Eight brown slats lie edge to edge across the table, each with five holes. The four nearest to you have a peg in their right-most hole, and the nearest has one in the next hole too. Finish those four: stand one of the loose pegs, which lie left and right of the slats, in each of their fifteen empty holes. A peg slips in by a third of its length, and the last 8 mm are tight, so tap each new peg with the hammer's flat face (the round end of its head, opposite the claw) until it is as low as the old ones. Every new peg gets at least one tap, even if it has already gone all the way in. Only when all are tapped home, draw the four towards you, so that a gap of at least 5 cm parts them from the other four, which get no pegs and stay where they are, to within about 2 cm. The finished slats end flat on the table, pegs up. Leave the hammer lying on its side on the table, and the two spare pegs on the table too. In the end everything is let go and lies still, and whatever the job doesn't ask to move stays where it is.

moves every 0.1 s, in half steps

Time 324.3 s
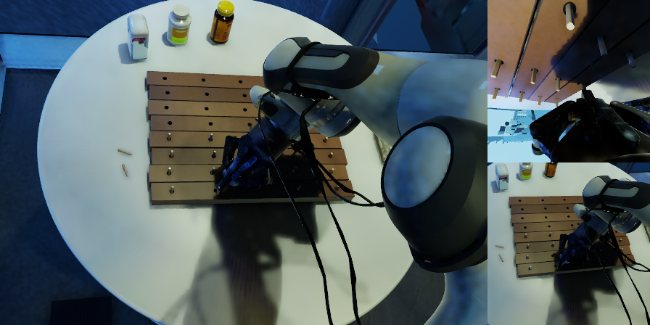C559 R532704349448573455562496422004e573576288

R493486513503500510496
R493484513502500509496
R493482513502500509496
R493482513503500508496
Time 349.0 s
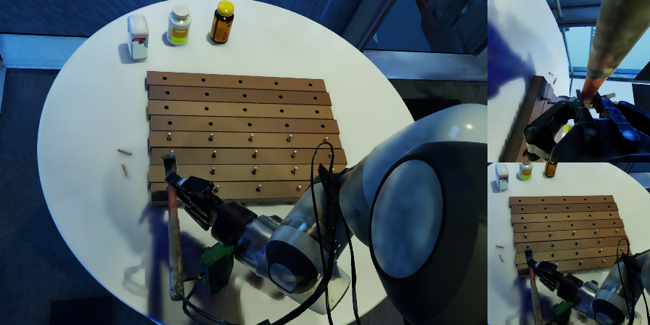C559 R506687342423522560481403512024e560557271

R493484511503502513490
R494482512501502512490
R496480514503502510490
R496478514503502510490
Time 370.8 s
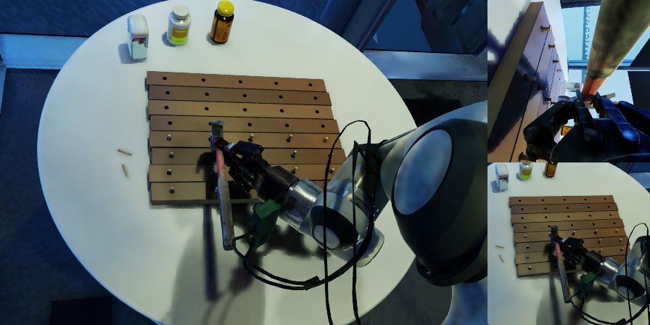C559 R527688367423516561488401510024e570567280

R470432488
R450460453
R440486427
R433502415
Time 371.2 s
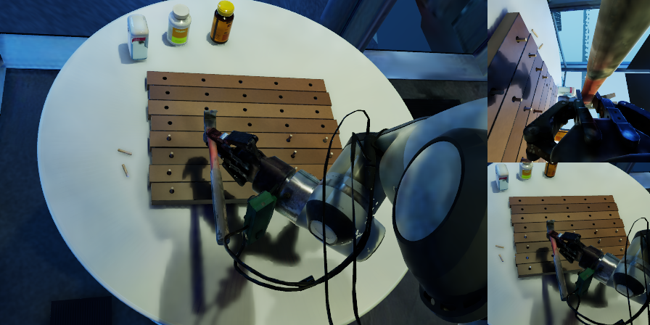C559 R521681363422516560488401511024e566561274

R433506412
R438504419
R438498419
R437494420
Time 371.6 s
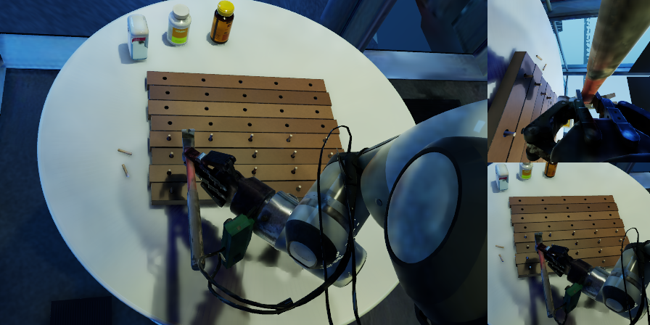C559 R512682352422517560488402513024e563558272

R438492422
R457500442
R476510463506500498490
R491514482506500498490
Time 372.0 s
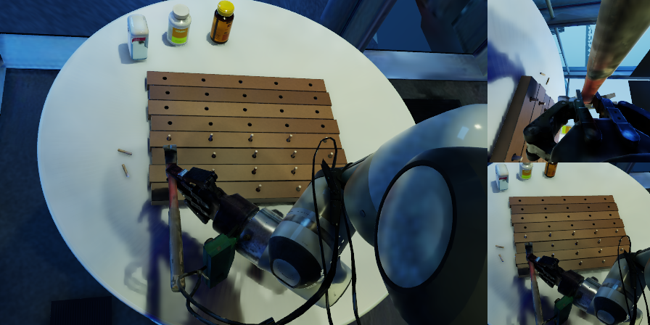C559 R506683345422519560486402513024e560557270

R497518492507500499490
R502544486
R504570476
R505564481
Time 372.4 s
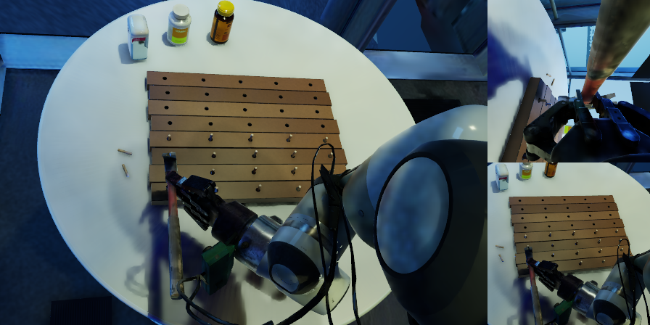C559 R506688342423520560485402513024e561559272

R506574475505500503490
R507578474505500503490
R505560481507500505490
R505556481
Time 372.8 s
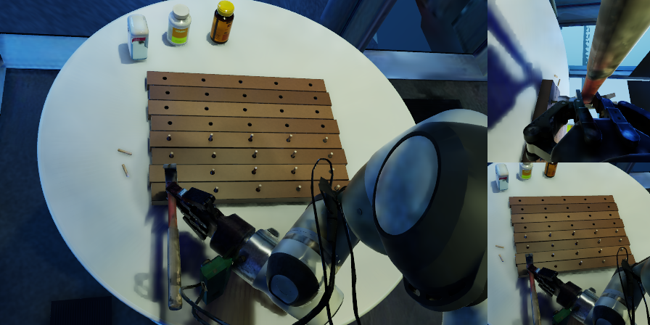C559 R507692340423516562488401510024e564564278

R505554473
R502552468496496495490
R507552477496496495490
R511552489495496497490
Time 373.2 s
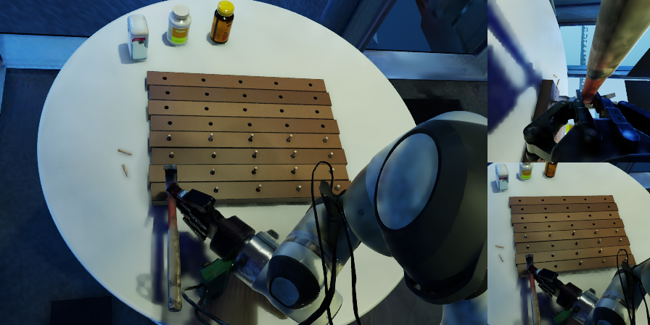C559 R507693340423515562488401508024e565565279

R505552491495496497490
R501552494495498497490
R495510507493498495490
R490468520493498495490
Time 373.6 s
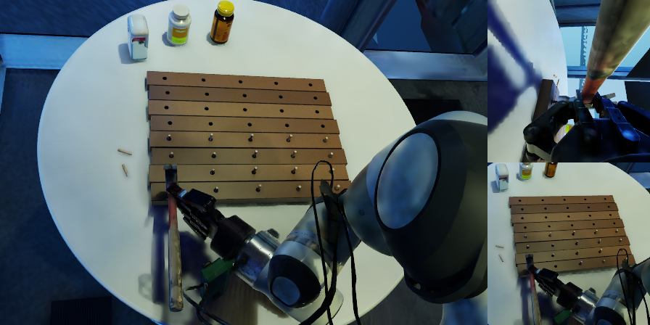C559 R507692340422515561488401509024e565564278

R489438524493498495490
R487412526
R488424543
R489450557
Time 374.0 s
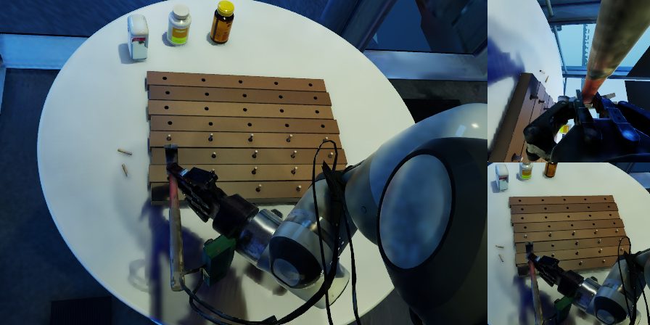C559 R506683347422516561487401510024e561558272

R490476569
R489496583
R486506592
R484512596
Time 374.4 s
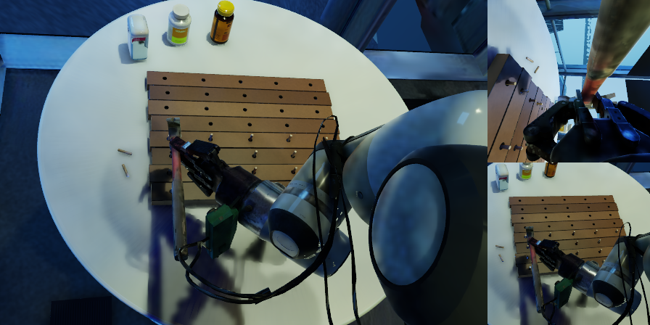C559 R506678358423517561485402510024e559557271

R486528570
R487542541
R489550519
R492552509
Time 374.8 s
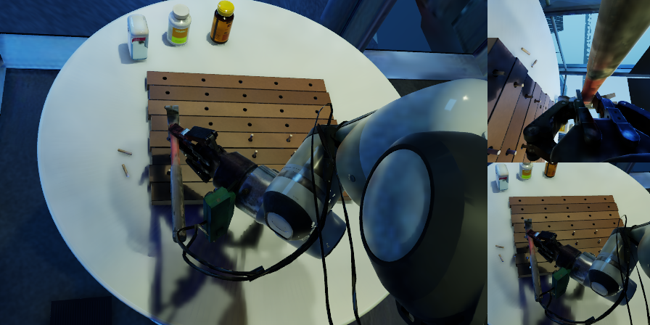C559 R505681364422518561486402511024e560561276

R498568497
R502584486
R503574488
R506582482
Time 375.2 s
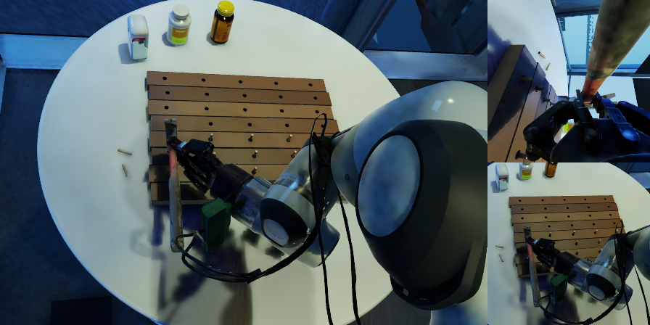C559 R505690362423520560485402513024e562565280

R508584478
R506562482505500503490
R506554485
R504554479
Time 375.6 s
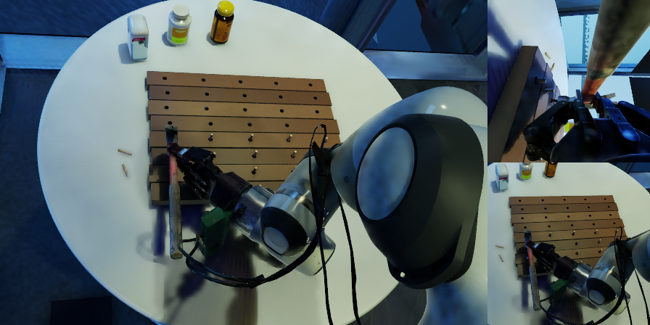C559 R505692361423516561488401510024e564568283

R503552472
R506552482
R511552491
R505552493
R500552497
R496510508
R492468522
R489440524
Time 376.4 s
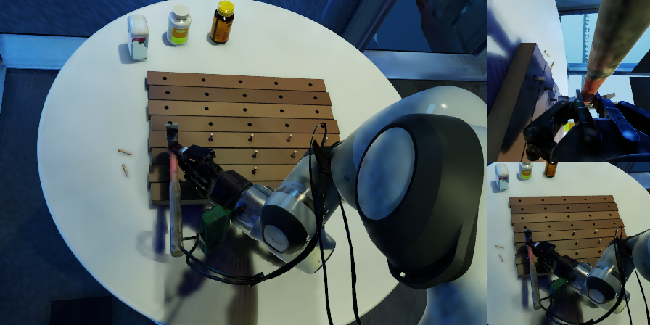C559 R506691363423516561488401511024e563568283

R487412523
R514428527
R545454531
R565482530
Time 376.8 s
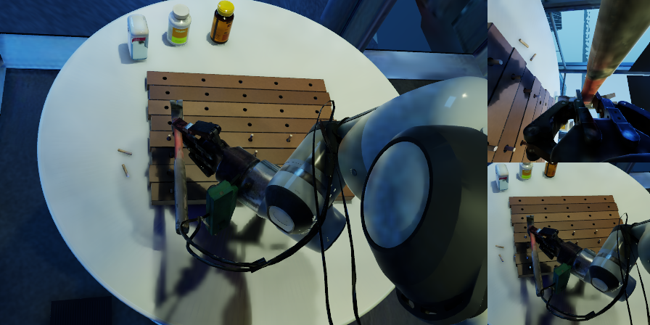C559 R508681369423517561487401511024e561562277

R560500524
R557510524
R547512521
R539514523
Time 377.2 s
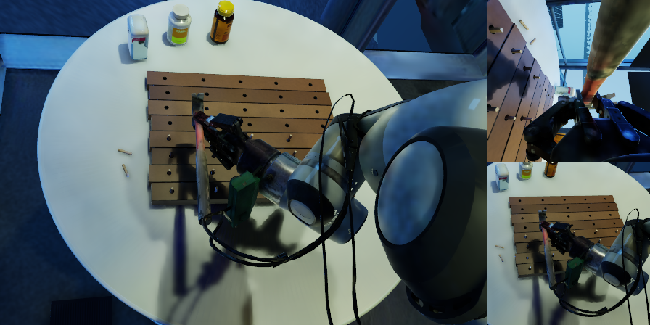C559 R517679373424518562486402511024e564562276

R532516521
R526518517
R521518514
R520518512
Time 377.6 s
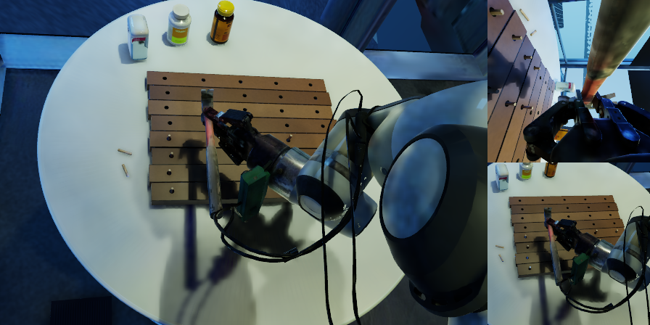C559 R521679375424518562486402511024e565563277

R519518511
R519516511
R519516511
R513516507
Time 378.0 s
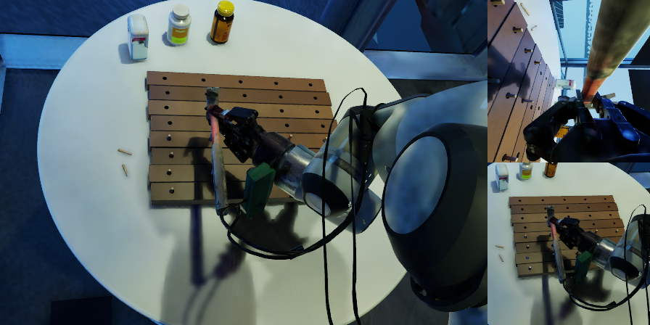C559 R523679377424518562486402511024e566563277

R510516503
R506516501
R502516499
R502516499
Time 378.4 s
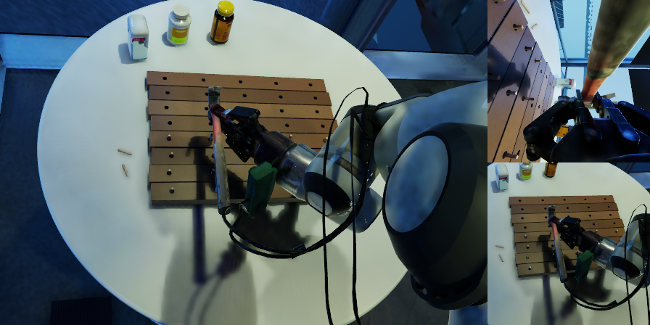C559 R524679377424518562486402512024e566564278

R502514499
R503512500
R501508502
hold
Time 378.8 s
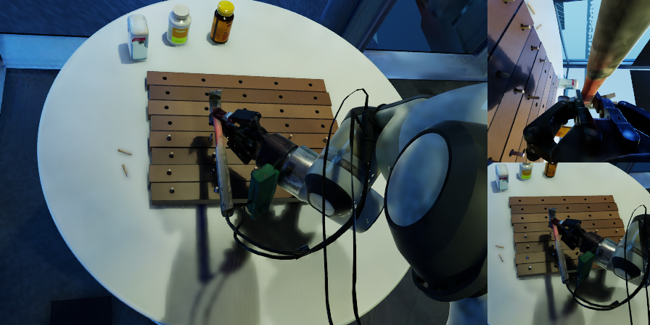C559 R525682377423519561486402512024e568565279

R494496499
R494492499
R496492498
R499494498
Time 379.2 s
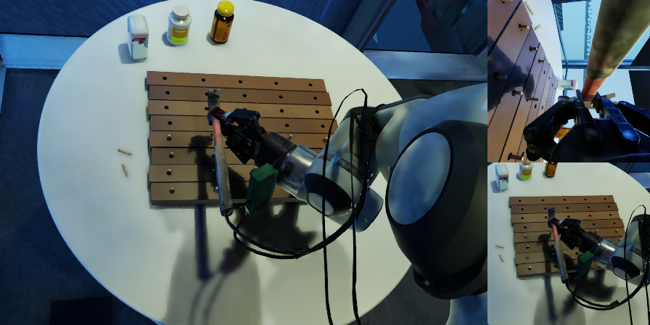C559 R524681378422518561487402512024e568566279

R500496497
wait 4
R500516497
R499532498
R503560488
R507586479
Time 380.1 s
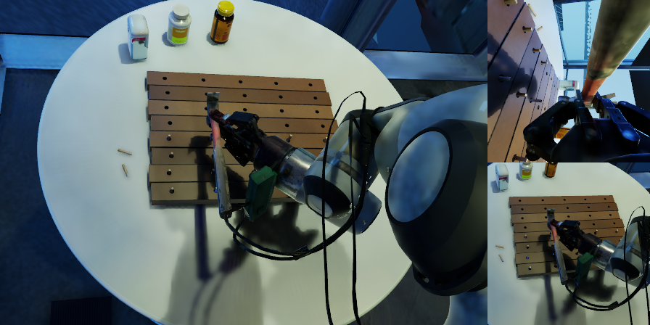C559 R524684377422518560487402512024e569567281

R510598474
R515602473
R516576485
R516554495
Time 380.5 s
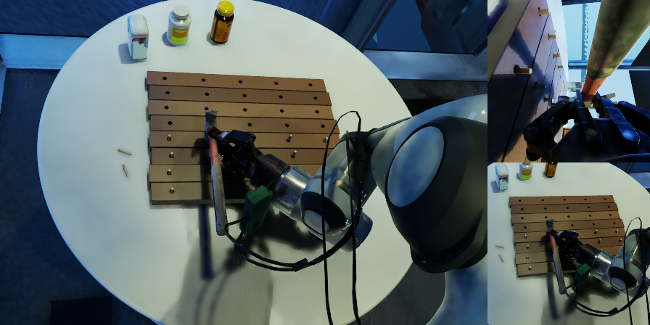C559 R524692373422515561489401510024e573573285

R509548493
R504546489497500492490
R505546493497500492490
R504546499497500492490
R501504512497500492490
R497462525497500492490
R495436527497500492490
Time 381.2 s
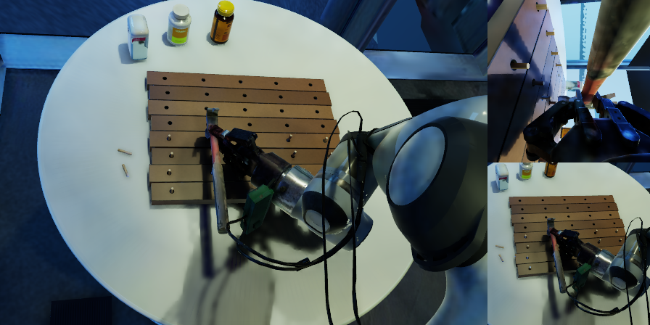C559 R525690375422513561490401509024e573573284

R493416526494500492490
R514438492494500492490
R535466457494500492490
R546494436494500492490
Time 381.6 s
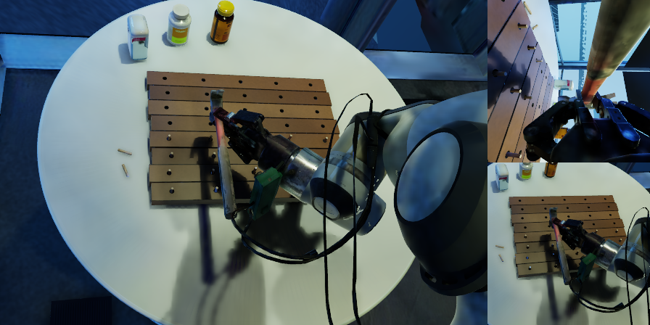C559 R526680376421514560488401508024e571566279

R562508423492502493490
R568506421495504497490
R561498426
R561492426
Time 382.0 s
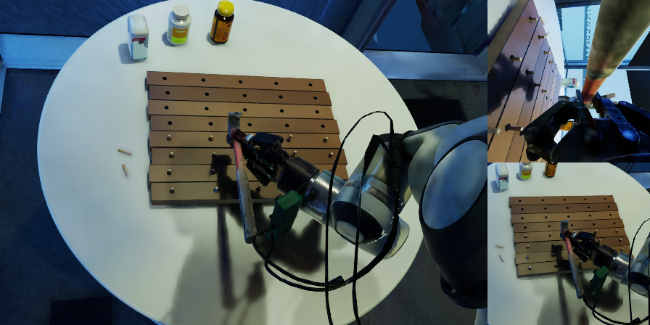C559 R536682366422517560487401512024e573564275

R560490424
R554490429
R557490427
R559490426
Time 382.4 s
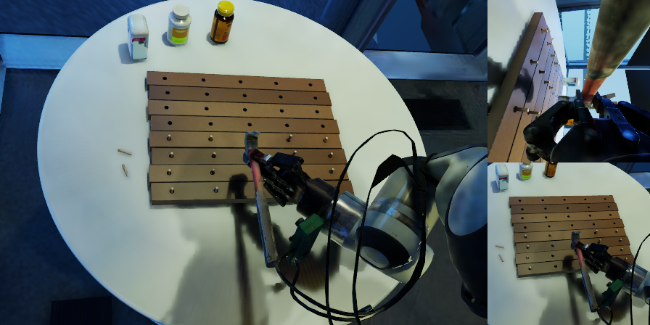C559 R544682355422517560488402512024e576562270

R555490431
R538500452
R522510473
R506516488
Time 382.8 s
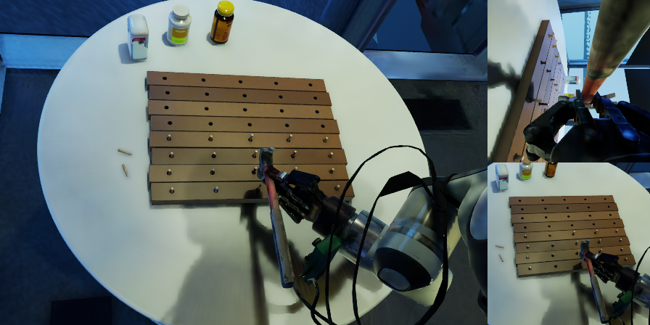C559 R550683349423517561488402512024e579561268

R498520494
R501548489
R504574479
R509592473
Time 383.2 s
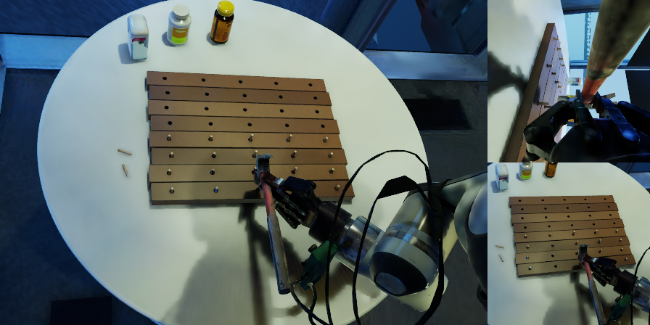C559 R550687346422518561487402512024e580563269

R515600470
R518576484
R519554492
R514548492
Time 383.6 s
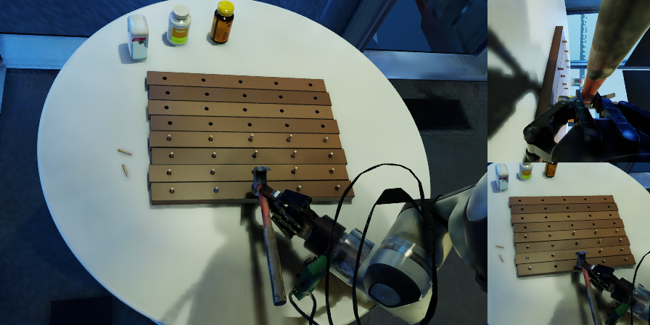C559 R550693344422514561490401509024e585568273

R510546490495498494490
R511544494494498492490
R512544499494500492490
R507502512494500492490
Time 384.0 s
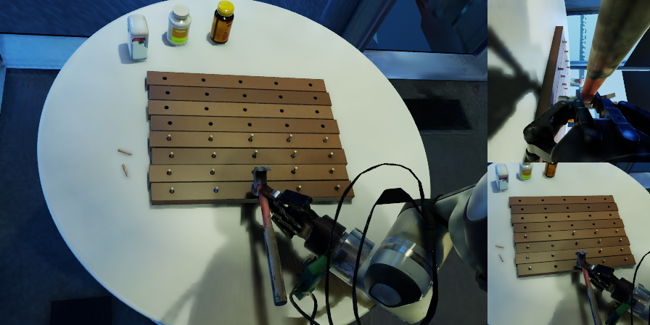C559 R550693344422514561490401509024e585568273

R504460525494500492490
R503436526494500492490
R500416526494500492490
R493434546494500492490
